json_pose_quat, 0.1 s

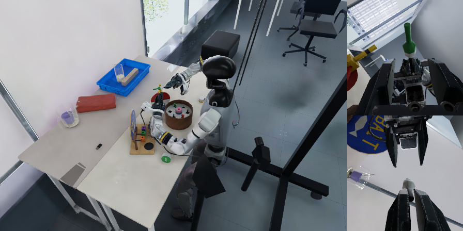R 299 -77 225, 41 91 -1, -43 20 88, 6. L 313 -8 217, 29 -87 39, -56 18 81, 35. Camera -102 813 966, 26 -66 -70, -93 -38 1
{"right": {"position": [0.299, -0.077, 0.225], "rotation": [0.311, -0.028, 0.711, 0.630], "gripper": 0.006}, "left": {"position": [0.313, -0.008, 0.217], "rotation": [0.765, 0.550, -0.046, 0.330], "gripper": 0.035}}

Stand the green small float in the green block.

{"right": {"position": [0.301, -0.082, 0.220], "rotation": [0.343, -0.087, 0.689, 0.633], "gripper": 0.000}, "left": {"position": [0.312, -0.011, 0.214], "rotation": [0.765, 0.554, -0.046, 0.325], "gripper": 0.036}}
